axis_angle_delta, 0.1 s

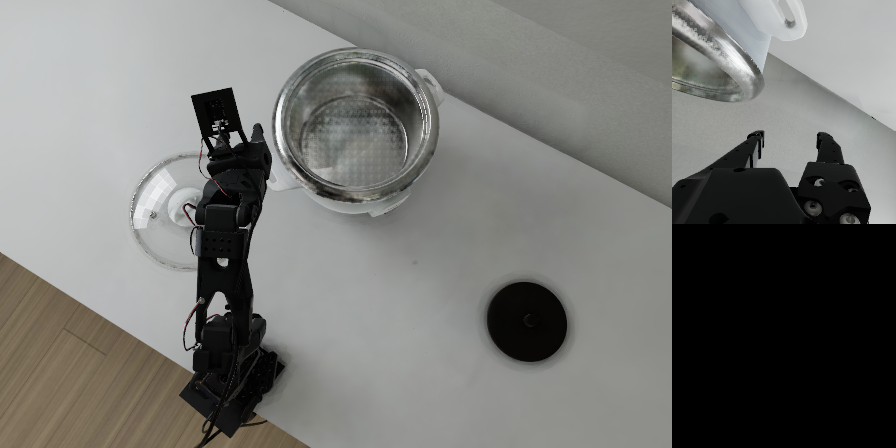R 223 156 216, 71 46 -53, -66 70 -27, 36. Camera 65 -112 891, 19 15 -97, 61 -79 0

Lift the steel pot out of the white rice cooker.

position: 1.2 -0.6 -0.2; rotation: -0.81 -0.57 -0.16 2.0; gripper: 3.6
